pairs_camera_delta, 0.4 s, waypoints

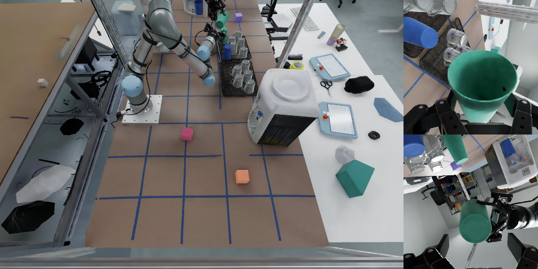R 112 -741 1193, 34 -83 44, -87 -46 -18, 87. L 141 -822 1237, 50 86 7, 51 -23 -83, 71. Camera 1004, -2 -48 -88

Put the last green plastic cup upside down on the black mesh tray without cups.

R: position x=+0 y=+0 z=+0 grip=+1 | L: position x=-1 y=+5 z=-6 rotation rx=-0.5 ry=-0.1 rz=+0.7 grip=-39
